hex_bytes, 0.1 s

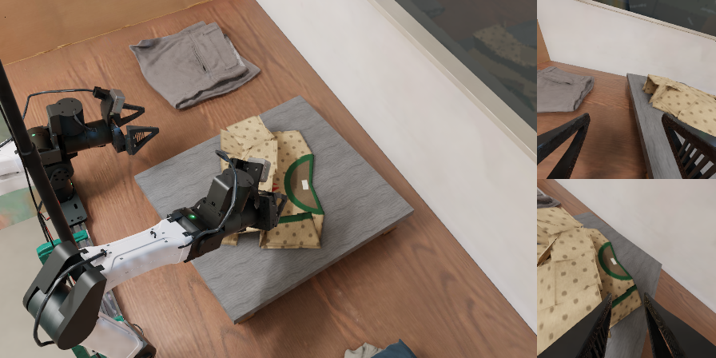R 14 1007 728, 58 50 64, 81 -38 -44, 40. L -281 1055 985, 88 14 46, 48 -20 -86, 94. Camera 1221, 0 79 61, 100 0 0

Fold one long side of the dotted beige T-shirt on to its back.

8717E993C8E47CF73A933800800800800800800000
